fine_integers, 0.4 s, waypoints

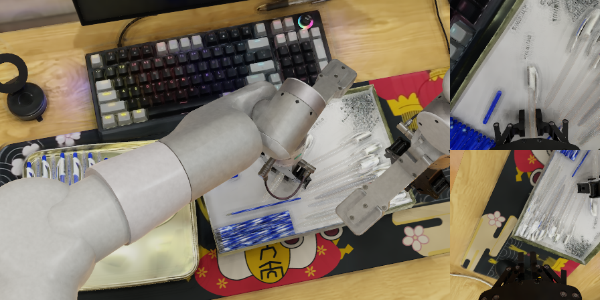R 363 -265 134, 1 0 -100, 81 58 0, 8. L 437 -115 11, 7 -7 -100, -68 -74 0, 15. Camera 108 18 1075, 33 -4 -94, -13 -99 0
36294,-26461,13445,14375,27868,12,837,43694,-11522,1133,28900,-11292,1429,1517

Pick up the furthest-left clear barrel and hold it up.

36292,-26468,13441,14361,27876,8,803,43580,-11555,905,28888,-11302,1410,0
